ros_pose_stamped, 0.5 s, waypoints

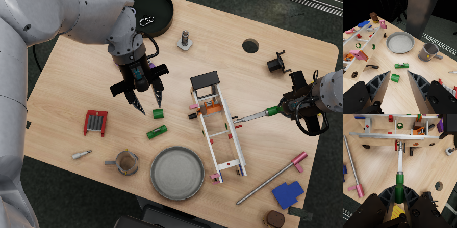R 429 -147 109, 2 34 -94, 79 57 22, 10. L 333 162 93, -41 -45 -79, -69 72 -5, 38. Camera 93 23 937, 27 9 -96, 33 -95 0
right_pose: {position: {x: 0.4293, y: -0.1470, z: 0.1090}, orientation: {x: -0.435, y: -0.883, z: -0.161, w: 0.069}}
right_gripper: {position: 0.0102}
left_pose: {position: {x: 0.3326, y: 0.1617, z: 0.0933}, orientation: {x: 0.345, y: -0.882, z: 0.141, w: 0.288}}
left_gripper: {position: 0.0383}

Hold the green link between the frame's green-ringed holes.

right_pose: {position: {x: 0.4294, y: -0.1468, z: 0.1091}, orientation: {x: -0.435, y: -0.883, z: -0.162, w: 0.069}}
right_gripper: {position: 0.0000}
left_pose: {position: {x: 0.3140, y: 0.1534, z: 0.0591}, orientation: {x: 0.367, y: -0.866, z: 0.132, w: 0.314}}
left_gripper: {position: 0.0392}
